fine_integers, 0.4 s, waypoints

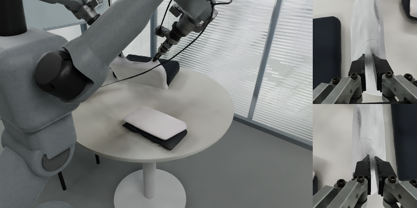R 514 -71 199, -10 59 -80, 96 27 7, 10. L 470 96 197, 21 -56 -80, -96 -26 -8, 10. Camera -289 -696 635, 66 51 -55, 61 -79 0
51437,-7067,19926,-15566,-20985,-6007,975,46986,9636,19733,21294,-16719,7731,960

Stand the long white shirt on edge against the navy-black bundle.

55707,-2494,18112,-15178,-21210,-6002,0,50399,14079,17991,21777,-16283,7917,0
